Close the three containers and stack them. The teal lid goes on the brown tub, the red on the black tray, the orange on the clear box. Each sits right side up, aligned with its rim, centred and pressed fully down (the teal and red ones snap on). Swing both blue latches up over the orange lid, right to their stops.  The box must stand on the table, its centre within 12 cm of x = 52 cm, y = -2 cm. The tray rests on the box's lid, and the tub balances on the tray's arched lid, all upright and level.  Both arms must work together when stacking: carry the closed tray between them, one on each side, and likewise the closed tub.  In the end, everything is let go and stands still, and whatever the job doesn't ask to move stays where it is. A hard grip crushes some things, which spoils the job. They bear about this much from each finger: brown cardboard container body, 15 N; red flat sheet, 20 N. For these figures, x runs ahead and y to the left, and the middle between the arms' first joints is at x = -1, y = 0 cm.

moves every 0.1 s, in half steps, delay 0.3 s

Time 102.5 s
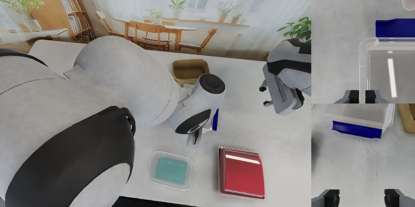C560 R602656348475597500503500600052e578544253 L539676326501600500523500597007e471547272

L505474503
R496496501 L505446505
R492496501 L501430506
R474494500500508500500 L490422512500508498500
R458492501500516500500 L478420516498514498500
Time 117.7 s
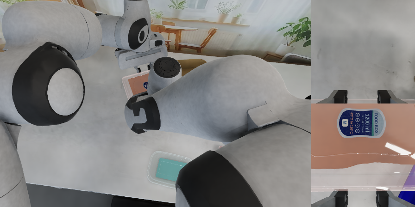C560 R506669349492598519593501536032e534544257 L492666386508598479593500536034e447565296

R576470496511462502500 L556490434493464497500
R574470494511462502500 L558492434493464497500
R570472495510462500500 L558492434493464497500
R568474495508462501500 L562492433495464497500
R564474494506460501500 L565490435495464497500
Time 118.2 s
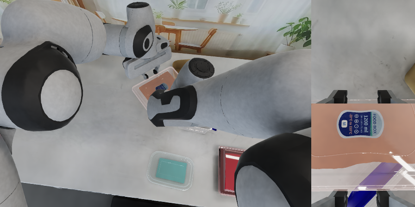C560 R523669347485597517581502558033e547542257 L499667379514597482581500559034e448560292

R560476492504460501500 L566488435498464498500
R555478491504460499500 L567488437498464498500
R551482492504460499500 L569486440500464498500
R547484492502460500500 L570484444500464498500
R543486493502460502500 L571482448499464496500
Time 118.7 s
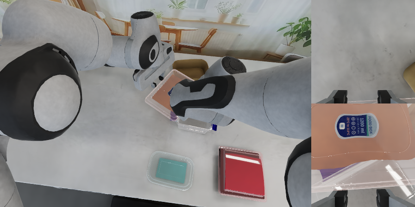C560 R539667346480597515564501577033e557541255 L506667370518597484563501577034e450555288

R541488493500460502500 L571482450501464496500
R538490494500462502500 L570482454501466496500
R531494493500464500500 L566482459504468497500
R525502492498468500500 L562484468504472497500
R517508491498472500500 L555484475504476497500
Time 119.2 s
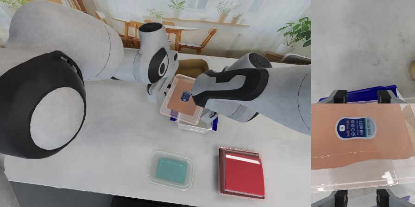C560 R553666346477596512544500590033e564540253 L515668361522597488543502590034e454551284

R505512491496480501500 L544484487503484495500
R499520492496484499500 L538490494503490495500
R492524491496486499500 L535494501503492495500
R492526489496488499500 L533498503503494495500
R492526489496490499500 L533496507503496495500
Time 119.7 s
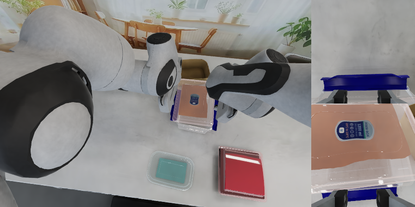C560 R562665346474596509529498596033e568541252 L521668354522597491527502596034e458548280

R494526487495490497500 L534498509505498495500
R494526487495492497500 L534500511505498495500
R494528487495492497500 L532504513505498495500
R492526487495494497500 L533502515503498493500
R492520489495494497500 L531500517503500493500
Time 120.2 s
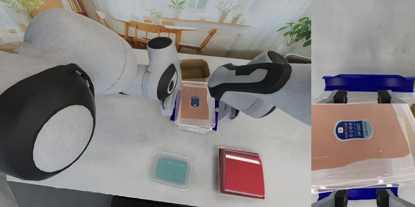C560 R563667346473596508525499597033e570542254 L521670352522597492523503597034e458548280

R492516489497496496500 L531498519503500493500
R492512489497496494500 L531496519503502493500
R492512487497496494500 L531494519503502493500
R492510487497496494500 L531494519505502495500
R492510487 L531494519503502495500
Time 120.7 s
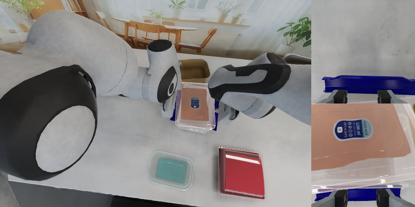C560 R563669346472596507524499597033e571544255 L521671351522597492522503598034e459548280

R492508487 L527496516
R494506489 L513500516
R499502492 L496504513
R501500496 L489504510
R504498497 L488502504
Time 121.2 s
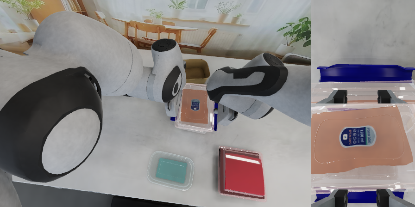C560 R562671346473596506521500598033e571544256 L526670352525597494522500598034e460549280

R504498497 L494502499
R504498497 L495500495
R504498497 L497500494
R504498497 L497500494
R504498497 L497500494
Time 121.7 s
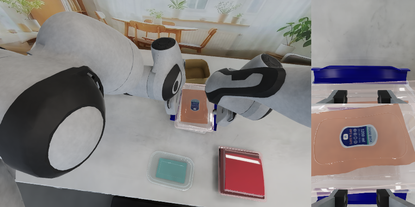C560 R561671345474596506522500598033e570544256 L526671354525597495522500598034e461550281

R502496498 L497500494
R500496498 L497500494
R500496500 L497500496
L497500496
L499500496
L499500496
L501500496
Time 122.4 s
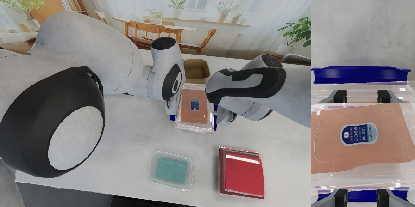C560 R562671345475597506522500598033e570544256 L525671354525597494522500597034e461550281

L501500496
R502500500500498500500 L495500495500498500500
R504500501500494500500 L491500491500496500500
R508500501500492500500 L484500490500492500500
R512500502500490502500 L478498487500490500500
R515500504500488502500 L473498484502488500500
R517500503498486502500 L473496484502488500500
R517500505498486502500 L475502486504488499500
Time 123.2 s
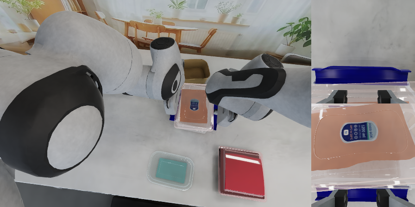C560 R562671345475597506521500598033e570543255 L525671354525597494521501598034e460550281

R515500506498486502500 L480506489504488499500
R513500508499490504500 L487510494506490499500
R511502506499492504500 L491512497506492499500
R509506507499494504500 L498512502506494499500
R507510507499494504500 L501512506506494499500
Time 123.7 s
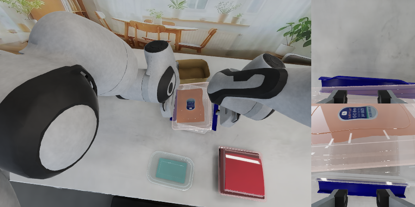C560 R564671344476597505516499599033e570543255 L520673351525597493517503598034e459549280

R505510507499494504500 L504508510508494499500
R505510507499494504500 L504506510508494499500
R503510508499494504500 L506502511508494499500
R503510508499494504500 L506500511508494499500
R504510510499496504500 L508498511508494499500
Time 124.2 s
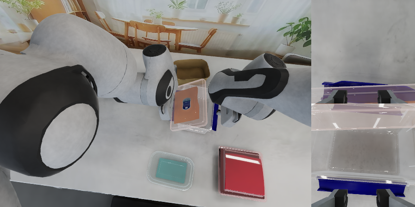C560 R564671344476597504516499599033e571544255 L519675350525597492516504599034e459549281

R502508510 L508498511508494499500
R499504508 L509498507506496499500
R495500505 L509498505
R490498504 L511498504
R488496500 L513498504
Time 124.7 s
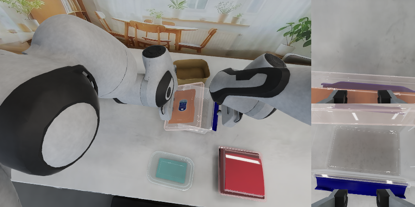C560 R565672345475597503513500599033e572545256 L519675351525597494516502599034e459549281

R486496500 L517498503
R486496498 L521498505
R484496499 L525498504
R484498499 L525498504
R482498499 L527498504
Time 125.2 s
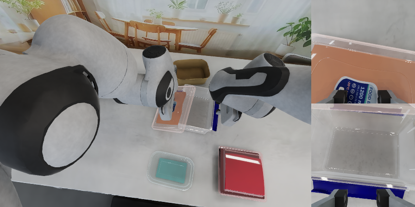C560 R564672346474596503513500599033e572545257 L519675351525597494516502599034e459549281

R482498499 L525498506
R482498499 L525498506
R482498499 L523498506
R486498500 L520498509
R488498500 L518500509
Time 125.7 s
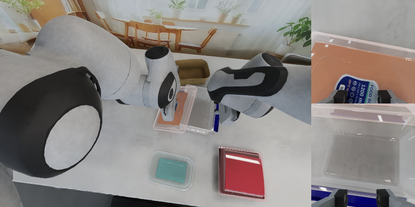C560 R562672346473596503512500599033e572546257 L522675350525597494516502599034e460549281

R490498500 L516500510
R490498500 L514500510
R490498500 L514500510
R492498499 L514500510
R494498499 L508500511
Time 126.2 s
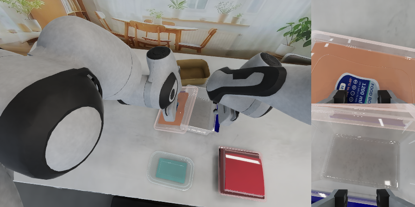C560 R562672346473596503511500599033e572546258 L523675349525597495515502599034e460550281

L502500510
R504496497 L497500507
R508496497 L497498505
R505494495 L496494501
R503492495 L498492500
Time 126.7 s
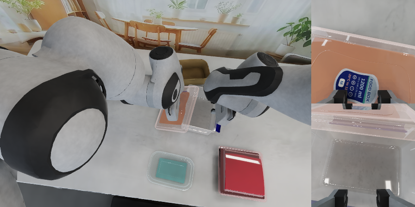C560 R560672346473596503513501599033e571546258 L525675350526597496514500599034e461550281

R501490496 L498488498
R501490494 L498484498
R501490494500502500500 L500480500500504502500
R501488492 L500478500
R503488491500506500500 L500474500498508502500
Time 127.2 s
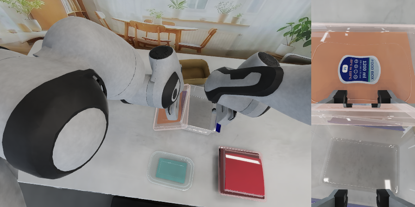C560 R561672347474596503514500599033e571545258 L525675351526597496514500599034e462550281

R504488489500508500500 L500474500498508502500
R506488487500510500500 L500472500496512503500
R506488487500510502500 L500472502496514503500
R504488487500510502500 L500474500498514502500
R504488487500510502500 L500476500498514502500
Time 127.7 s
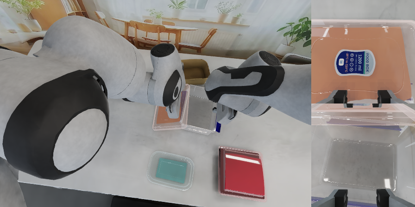C560 R561671347475597504516500599033e571545257 L526673353526597497515499599034e462550281

R502490488500508502500 L497480496498512502500
R500492490501506504500 L497484494496512503500
R498494490501504504500 L495486493496510501500
R498494490 L493488493498508500500
R498496490 L493488493498508500500
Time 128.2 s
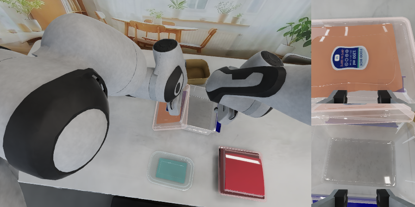C560 R562670346476597505520500598033e570544256 L527671354525597496519499598034e462550281

R499496492 L492488491498508500500
R499496494 L493488493498506500500
R500496498 L493488495
L493490497
L493492497
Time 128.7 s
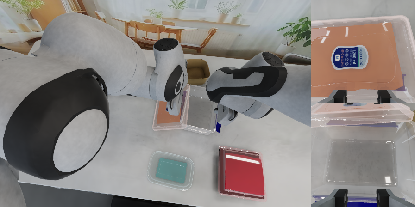C560 R562670345475597505523500597033e570543255 L527671354525597495522500598034e462550281

L495496497
L499500494
L501502494
L501504494
L501502494
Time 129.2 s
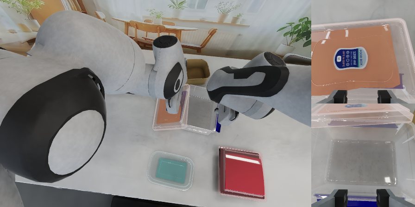C560 R562669345474597506522500598033e570543255 L527669354525597494523500597034e461549280

hold
hold
hold
hold
hold
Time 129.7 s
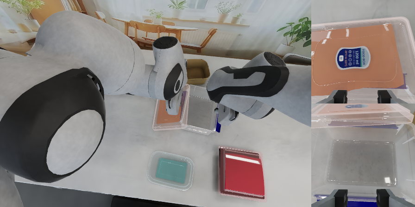C560 R562669345474596506522500598033e570543255 L527669353525597494523501597034e461549280

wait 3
R496502501 L490504502
R490502502498500502500 L482506501
R482500503499498504500 L462510502500498500500
R474498504499498506500 L448512502500498500500
R466496505501496508500 L430514503500496500500
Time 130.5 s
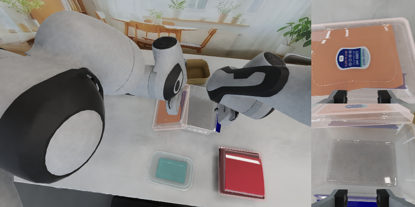C560 R562669345474596506522500598033e570543255 L526669353525597494523500597034e461549280

R461496506502496510500 L419516503
R459496507502496510500 L413516502500496500500
R459496507502494510500 L411516502
R461498508502494510500 L419516501500496500500
R465498508500494510500 L427518500
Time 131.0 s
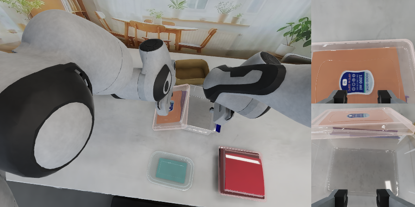C560 R557668346470595506520500598033e570543255 L516672354525597495519500598034e457548280

R463508508500496510500 L445530501
R461518510500496512500 L460544500502498500500
R461524512502496512500 L476554502
R464528514502496510500 L486560504
R470526515501498508500 L493560507
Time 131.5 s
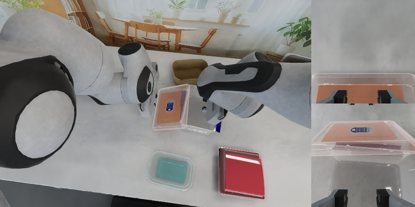C560 R549668346465594506518500598033e570544256 L501676354525597495516501599034e452547281

R476522516503498506500 L498556511
R480516517 L500548512
R482512515 L503540516
R484510515 L505536517
R486508514 L505534519
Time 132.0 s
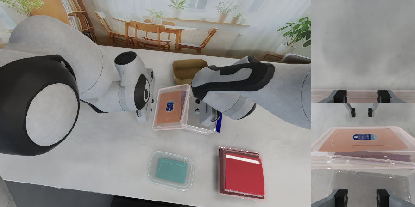C560 R543672346461592505516501599033e571546259 L498683352526597496515500599034e451550284

R486508514 L507534519
R486508512 L507534519
R488506512 L507530519
R488504512 L507526519
R490504512 L507520521
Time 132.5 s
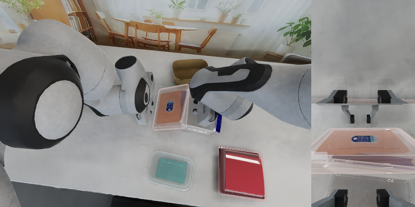C560 R542673347460591506515501599033e572547260 L498687352526597496515500599034e452552286

R492504511 L507518519
R492504511 L507516519
R494504511 L507516519
R494504511 L507516517
R497502507 L506512511
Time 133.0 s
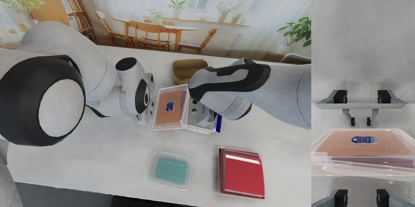C560 R541674347460591506515501599033e572548260 L498689352526597496515500599034e452554287

R501502504 L505508505
R504502501
R504500499
hold
hold
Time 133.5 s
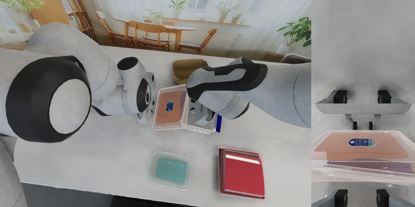C560 R540674348459591506515500599033e571548261 L499691355526597496516499599035e453556289

hold
hold
hold
hold
hold
hold
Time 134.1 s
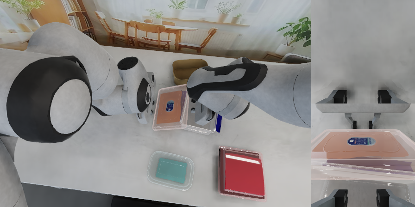C560 R540674348460591506515500599033e571549261 L499691355526597497516499599035e453556289

R500498500 L501500496
R498496500 L503500495498498500500
R496496501 L505500495
R494496501 L507500495
R492498499 L509500494
R492498499 L513500494
R492498501 L513500494
R492498501 L513500494
R500500500 L500500500500500500500
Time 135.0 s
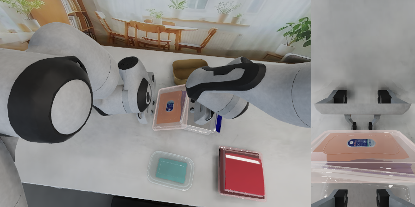C560 R539674348460591506515500599033e571549261 L499691355526597496515500599035e453556289

R500500500
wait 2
L500498500500500502500
R502498500 L500496500501500506500
L500496500502500510500
R500498500 L500496500502500514500
L500496500502498514500
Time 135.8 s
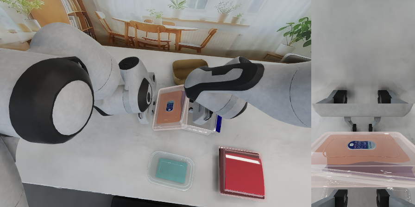C560 R538674349460591506515500599033e571549262 L500691354525597496516500599035e454556288

L500496500502498514500
L502496500502498510500
L504498499501498508500
R498498500 L506496499
R496498501 L508496499
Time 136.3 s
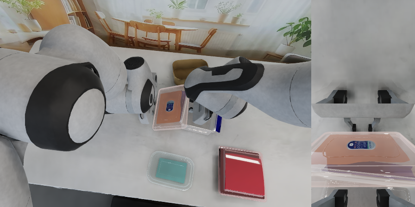C560 R538674349460591506516500599033e571549262 L500691354520598497517500599035e458555287

R496498501 L510496498
R494498501 L508496499
R494500501 L504496499
R492500501 L502496502
R492500501 L502496502
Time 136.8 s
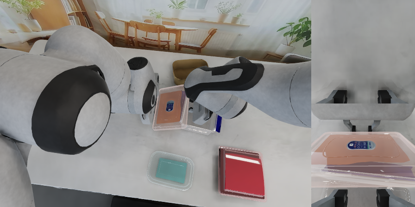C560 R538674349460591506516500599033e570548262 L501691354518598497517500599035e460555286

R492502501 L502494502
R490502502 L504494501
R490502502 L506494501
R490502500 L506494501
R490502500 L506494501
R490504500 L506494501
R490504500 L504494501
R490504500 L506494501
R490504500 L506494501
R492504499 L508494501
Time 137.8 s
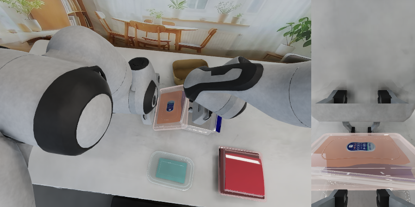C560 R538674349460591507516500599033e570548262 L502691354518598497516500599035e460555286

R494504499 L508494499
R494504499 L508494499
R494504499 L508494499
R494504499 L508494499
R494504499 L508494499
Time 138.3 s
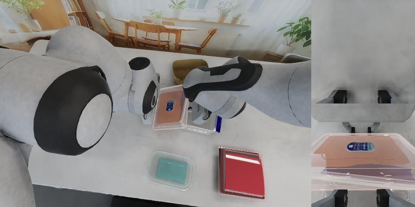C560 R537674349460591507516500599033e570548262 L501691354516599497516500599035e460555286

R494504499 L508494499
R494504499 L508494499
R494504499 L508494499
R494504499 L508494499
R492504499 L510492500
R490506500 L512492500
R490506500 L512490500
R488508500 L514490500
R486508500 L516488499
R484510501 L518488499
R482508501 L518488499
R482508501 L516488499
R482508501 L516488499
R482508501 L516488499
R482508501 L516486499
R482508501 L516484499
R482506501 L516484499
R482506501 L514482500
R482506501 L514478500
R482506501 L514476500
R482504501 L512474500
R482504501 L510470500
R482502499 L510468500
R482502499 L508464501
R482502499 L508462499
R482502499 L508462499
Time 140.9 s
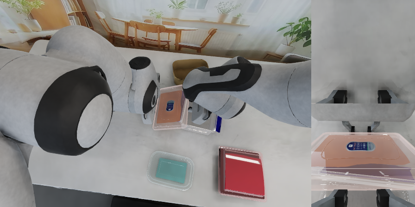C560 R538674349461592507516499599033e570548262 L501691354516599497515501599035e460555286

R482502499 L508462499
R481502497 L508462497
R481504497 L508466497
R479504495 L508468497
R479506495 L509472494
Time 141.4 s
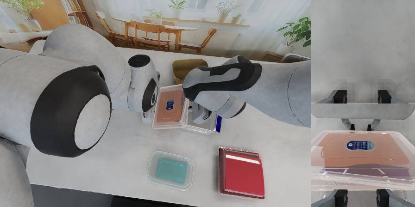C560 R538673350461592508516499599033e570548262 L501689355516599497516501599035e460554285

R479506495 L509474494
R479506495 L509474494
R479506495 L509474494
R479506495 L509474494
R479506495 L509474494
R479506495 L509474494
R479506495 L509474494
R479506495 L509474494
R479506495 L509474494
R479506495 L509474494
R479506495 L509474494
R479506495 L509474494
R479506495 L509472494
R479504495 L507470495
R479504495 L507466495
R479504495 L507464495
R479502495 L505460495
R479502495 L505458493
R479502495 L505458493
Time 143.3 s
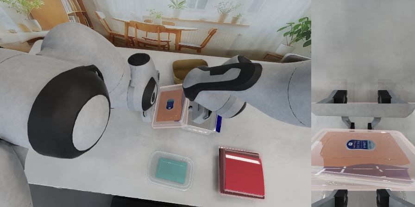C560 R538673350461592508516498599033e570548261 L501688355516599496516501599035e460554285

R479502495 L505456491
R479502493 L505456491
R477500494 L504456489
R477500494 L504456489
R477498494 L504454489
